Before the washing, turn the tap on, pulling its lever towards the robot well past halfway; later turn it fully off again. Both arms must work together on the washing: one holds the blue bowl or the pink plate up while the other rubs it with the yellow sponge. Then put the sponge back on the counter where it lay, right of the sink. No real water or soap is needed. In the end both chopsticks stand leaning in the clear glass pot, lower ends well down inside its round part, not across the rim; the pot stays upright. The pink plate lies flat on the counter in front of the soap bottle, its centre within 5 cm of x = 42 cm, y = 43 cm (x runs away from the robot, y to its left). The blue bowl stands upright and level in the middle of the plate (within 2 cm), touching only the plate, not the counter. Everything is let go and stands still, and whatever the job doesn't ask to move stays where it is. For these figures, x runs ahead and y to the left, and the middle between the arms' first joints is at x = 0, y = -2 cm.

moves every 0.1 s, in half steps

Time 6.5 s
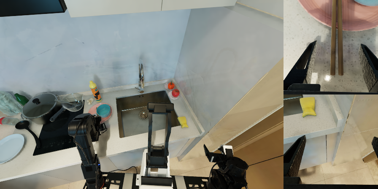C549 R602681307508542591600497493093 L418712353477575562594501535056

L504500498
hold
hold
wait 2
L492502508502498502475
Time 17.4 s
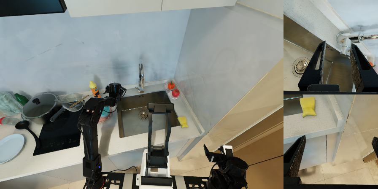C549 R602681307508542591600497493093 L459679414505551586557428540031

L574530530504526508500
L566530528502522508500
L545524520500514504500
L537520516502512504500
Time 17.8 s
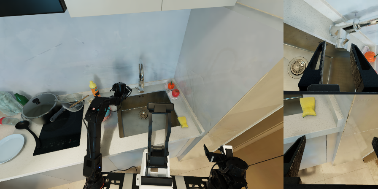C549 R602681307508542591600497493093 L471683420516549586567431527031

L535518516502512506500
L537518514502512504500
L531516512500510502500
L525516509500508502500
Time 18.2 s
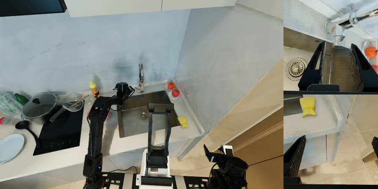C549 R602681307508542591600497493093 L476685422520548586570432521031

L521512509500506502500
L518512507500506502500
L518510507
L518510505500504502500
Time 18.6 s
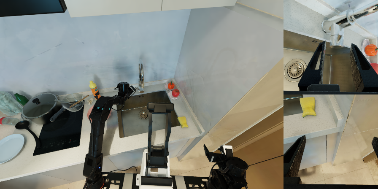C549 R602681307508542591600497493093 L479685424522547585571432518031

L518510505500506504500
L512510503
L506508502
L504506500
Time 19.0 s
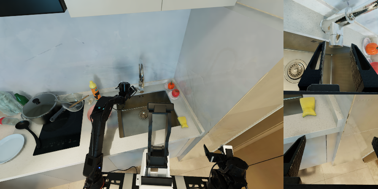C549 R602681307508542591600497493093 L480686424523547585573434516031

L504504498
L504504500
L504504500
L504504500
L502504498
hold
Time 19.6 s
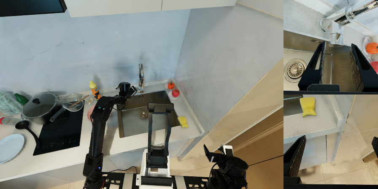C549 R602681307508542591600497493093 L481686424524547585573434516031

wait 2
L513516521
L526534543500504500500
L537550552
L524546531
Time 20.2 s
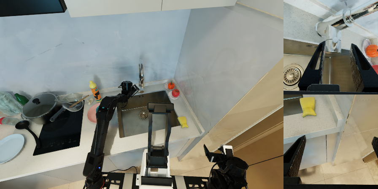C549 R602681307508542591600497493093 L485690431525546585573433515031

L520542529
L518534535
L516524535500502498500
L509524518498502500470
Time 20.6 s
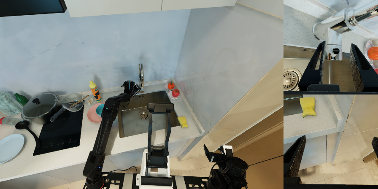C549 R602681307508542591600497493093 L489695437526547584573433514024

L500516506498500500470
L496506502500500500484
L498502502500500500493
L498502500500500500492
L498502500500500500492
L502502494510490501492
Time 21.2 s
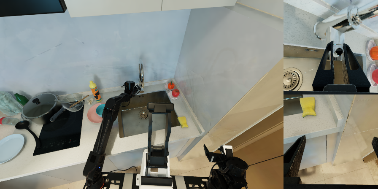C549 R602681307508542591600497493093 L489696437525546585574434514009

L505504488520482503492
L505506482524478505492
L509510479522478505492
L509510481520480503492
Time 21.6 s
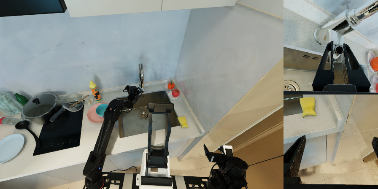C549 R602681307508542591600497493093 L490697435511532594574434514009

L509510483518482503492
L507512486514484503492
L507512486512486501492
L509512485514484501492
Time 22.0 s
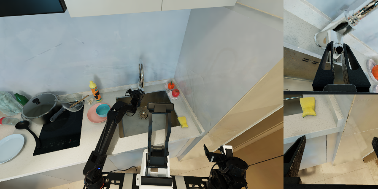C549 R602681307508542591600497493093 L491697433500520598574434514009

L509514485514484503492
L507512490508490502522
L504510494500496500522
L504506496498500498516
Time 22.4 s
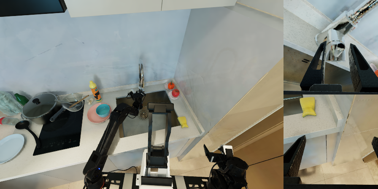C549 R602681307508542591600497493093 L492699432494515599573434514029

hold
hold
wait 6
R491488527494492502500 L494496472498500502500
R483474551490484503500 L491490444
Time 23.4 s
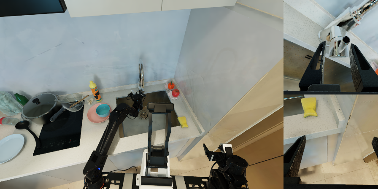C549 R601680310505544590600497496093 L491700428494517598574434516030

R479468563486482503500 L492482432498502502500
R474478566488482503500 L467474448494506508500
R468486568488482503500 L442474463491508513500
R472494568488486501500 L422472472491508515500
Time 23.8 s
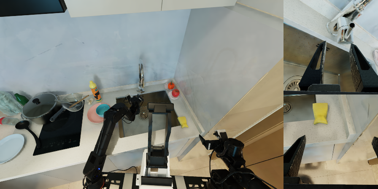C549 R597676322495551586600498507093 L486699417499523597578440515030

R460498564490482501500 L416472475489506515500
R445504561490478503500 L420476472487506515500
R455510559490484501500 L422474472489508515500
R468506538494488500500 L445476485494504508500
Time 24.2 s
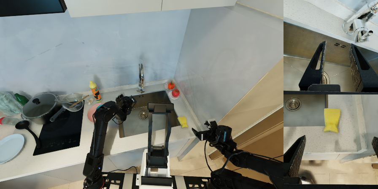C549 R589677334484557581598500519093 L472697412501532595585449516030

R476516533494494498500 L445478485495504510500
R474528541492496498500 L439484477491508513500
R469540548486494499500 L420484472487506515500
R480526531490496499500 L443480483495502510500
